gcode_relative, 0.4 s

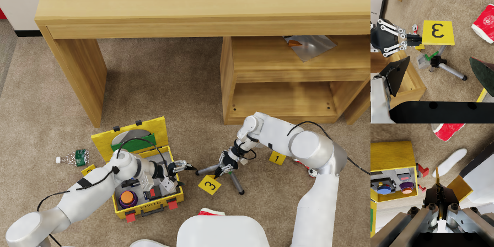R 432 -53 273, -44 53 -72, -89 -39 25, 3. L 416 50 324, 9 -77 -64, -44 54 -72, 88. Camera -8 50 1581, 47 1 -88, 0 -100 -1

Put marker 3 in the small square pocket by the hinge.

T1 G91 G1 X2.9 Y2.1 Z1.3 A0.3 B-0.4 C0.4 S0.0
T2 G91 G1 X0.2 Y-0.7 Z-0.9 A0.0 B0.0 C0.0 S88.5
